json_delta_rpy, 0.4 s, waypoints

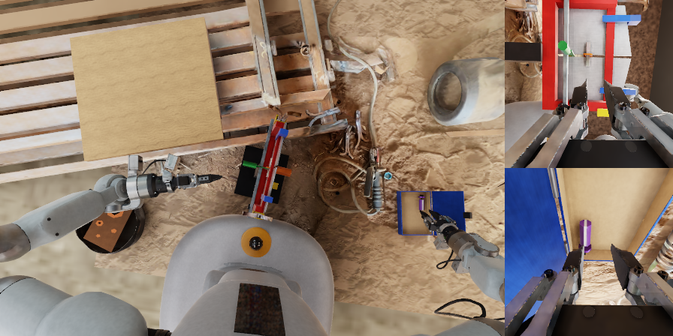R 275 -636 68, 43 9 -90, -17 98 1, 32. L 289 139 375, 26 -96 -6, 1 -6 100, 19. Camera 258 37 1233, 8 1 -100, 13 -99 0

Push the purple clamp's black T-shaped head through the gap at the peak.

{"right": {"position": {"x": 1.5, "y": -12.8, "z": -6.8}, "rotation": {"roll": -0.7, "pitch": -0.1, "yaw": -2.4}}, "left": {"position": {"x": 0.1, "y": -0.1, "z": 0.1}, "grip": 0.22}}
